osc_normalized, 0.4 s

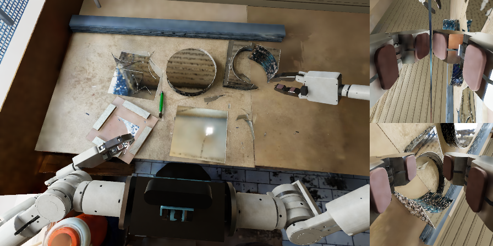R 623 -458 198, 44 63 -64, 40 50 77, 51. L 276 267 153, 54 -84 12, 6 -10 -99, 15. Camera 68 -9 1088, 31 2 -95, 8 -100 1

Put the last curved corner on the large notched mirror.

[0.000, 0.000, 0.000, 0.000, 0.000, 0.000, 0.00, 0.537, 0.433, -0.070, 0.113, 0.016, 0.234, 0.70]
